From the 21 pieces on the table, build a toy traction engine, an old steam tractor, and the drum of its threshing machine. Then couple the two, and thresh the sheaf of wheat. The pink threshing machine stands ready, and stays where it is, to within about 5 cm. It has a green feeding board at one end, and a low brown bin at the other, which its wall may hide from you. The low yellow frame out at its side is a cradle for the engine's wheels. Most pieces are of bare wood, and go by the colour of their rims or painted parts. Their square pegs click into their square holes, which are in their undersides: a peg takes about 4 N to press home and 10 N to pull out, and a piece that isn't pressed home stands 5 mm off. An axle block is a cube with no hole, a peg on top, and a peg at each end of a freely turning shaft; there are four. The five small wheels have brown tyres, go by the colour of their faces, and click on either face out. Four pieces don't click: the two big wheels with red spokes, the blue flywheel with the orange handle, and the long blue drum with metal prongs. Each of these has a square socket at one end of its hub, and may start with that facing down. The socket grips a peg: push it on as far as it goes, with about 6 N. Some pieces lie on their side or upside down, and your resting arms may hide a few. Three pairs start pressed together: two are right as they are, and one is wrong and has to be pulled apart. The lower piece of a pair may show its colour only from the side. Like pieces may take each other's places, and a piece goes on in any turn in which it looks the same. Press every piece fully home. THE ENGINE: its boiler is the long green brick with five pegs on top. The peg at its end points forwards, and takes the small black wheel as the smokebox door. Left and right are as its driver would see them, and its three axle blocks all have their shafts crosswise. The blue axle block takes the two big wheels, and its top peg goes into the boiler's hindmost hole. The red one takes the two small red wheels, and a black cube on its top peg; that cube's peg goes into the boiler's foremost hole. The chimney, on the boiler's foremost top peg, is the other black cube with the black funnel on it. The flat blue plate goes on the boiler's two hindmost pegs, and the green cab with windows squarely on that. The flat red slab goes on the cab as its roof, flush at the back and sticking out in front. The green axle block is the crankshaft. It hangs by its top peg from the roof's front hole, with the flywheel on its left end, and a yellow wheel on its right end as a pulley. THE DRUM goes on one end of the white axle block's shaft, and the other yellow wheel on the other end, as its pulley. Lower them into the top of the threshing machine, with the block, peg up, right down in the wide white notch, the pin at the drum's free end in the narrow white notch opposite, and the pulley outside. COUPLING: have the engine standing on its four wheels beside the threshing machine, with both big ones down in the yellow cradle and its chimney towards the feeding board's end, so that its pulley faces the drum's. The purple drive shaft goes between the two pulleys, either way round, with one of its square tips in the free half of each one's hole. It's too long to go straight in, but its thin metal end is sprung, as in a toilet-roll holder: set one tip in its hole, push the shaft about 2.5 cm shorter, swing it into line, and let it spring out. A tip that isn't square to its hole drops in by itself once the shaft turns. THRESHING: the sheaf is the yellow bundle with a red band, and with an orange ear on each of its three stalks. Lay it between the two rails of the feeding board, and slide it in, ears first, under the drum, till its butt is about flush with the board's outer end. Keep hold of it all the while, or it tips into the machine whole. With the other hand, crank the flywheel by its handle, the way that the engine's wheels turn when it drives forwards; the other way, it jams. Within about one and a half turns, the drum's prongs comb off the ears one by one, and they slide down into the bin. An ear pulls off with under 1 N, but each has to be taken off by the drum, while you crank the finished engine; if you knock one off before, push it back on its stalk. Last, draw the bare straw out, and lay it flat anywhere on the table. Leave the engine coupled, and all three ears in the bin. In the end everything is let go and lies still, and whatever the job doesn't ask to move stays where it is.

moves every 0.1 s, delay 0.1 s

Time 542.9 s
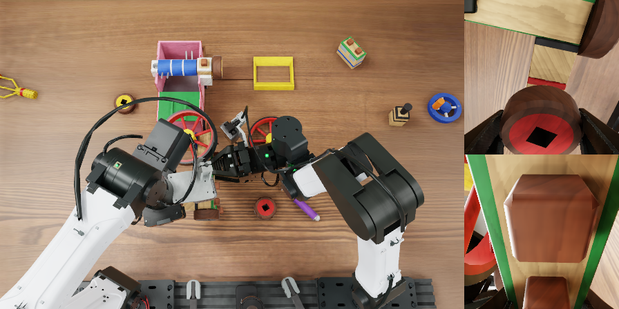C571 R480695307402504479503600506031 L467691291509599510523508403051

L499502499
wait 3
L500502499
L501503499
L501503499
hold
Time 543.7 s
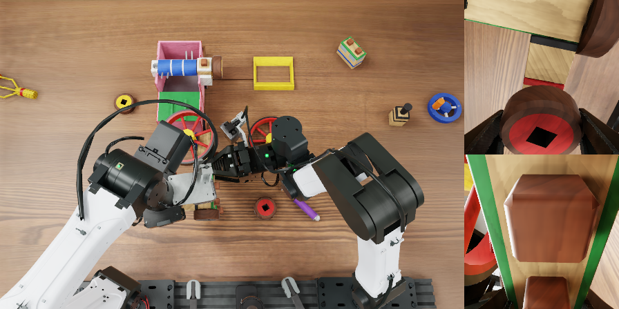C571 R480695307402504479503600506031 L467692291508599510522508403051

L500501500
L500502500
L501502500
L500502499
L500502499
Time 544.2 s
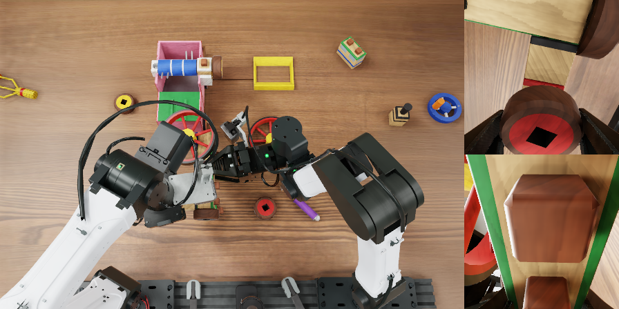C571 R480696307402504480503600506031 L467692291508599510522508403051

L500503499
L500503499
L500502499
L501502499
L501502499
L501503499
L501503499
